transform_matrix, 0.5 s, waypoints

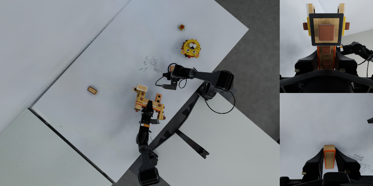R 229 -210 19, 0 0 -100, 82 57 0, 31. L 236 27 137, 49 -85 -19, -19 -32 93, 31. Camera 284 52 1340, 3 -3 -100, -75 -66 0
right matrix: -0.571 0.821 -0.002 0.229 0.821 0.571 -0.004 -0.210 -0.002 -0.003 -1.000 0.019; gripper: 0.031
left matrix: 0.849 -0.187 0.494 0.236 0.424 -0.317 -0.849 0.027 0.315 0.930 -0.190 0.137; gripper: 0.031

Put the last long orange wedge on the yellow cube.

right matrix: -0.552 0.829 0.089 0.236 0.834 0.550 0.044 -0.165 -0.012 0.098 -0.995 0.088; gripper: 0.000
left matrix: 0.849 -0.189 0.493 0.236 0.423 -0.316 -0.849 0.027 0.316 0.930 -0.189 0.137; gripper: 0.000
